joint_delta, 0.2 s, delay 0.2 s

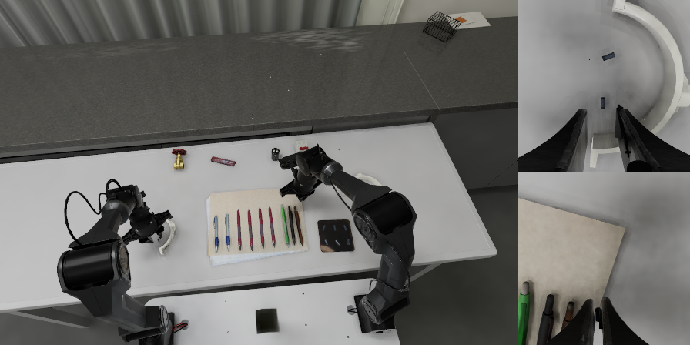R joints 23 110 -74 0 57 9, 337 -139 45, -2 0 -100, 26 -96 0, 2. L joints 6 94 -49 -3 48 -23, 249 313 40, 0 0 -100, 51 -86 0, 21. Camera -109 9 942, 52 -2 -85, -8 -100 -2

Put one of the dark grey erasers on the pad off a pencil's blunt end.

R575537413490545641498 L500500500500500500501
